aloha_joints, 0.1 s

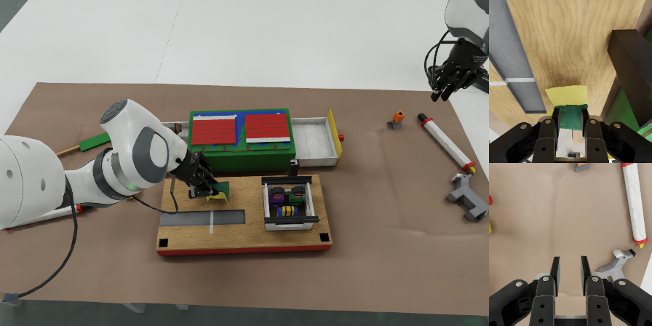R joints -11 12 2 -88 0 101 -12, 625 -495 263, 0 0 -100, 8 -100 0, 25. L joints 1 -5 -36 -140 -50 144 -85, 427 88 92, 4 -49 -87, 100 6 1, 26. Camera -2 -10 827, 57 2 -82, 4 -100 0
[0.017, -0.094, -0.623, -2.449, -0.872, 2.514, -1.477, 0.30, -0.197, 0.216, 0.037, -1.536, -0.004, 1.755, -0.208, 0.28]

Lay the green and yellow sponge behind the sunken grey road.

[0.007, -0.051, -0.633, -2.428, -0.879, 2.550, -1.494, 0.00, -0.197, 0.216, 0.037, -1.536, -0.004, 1.755, -0.208, 0.28]
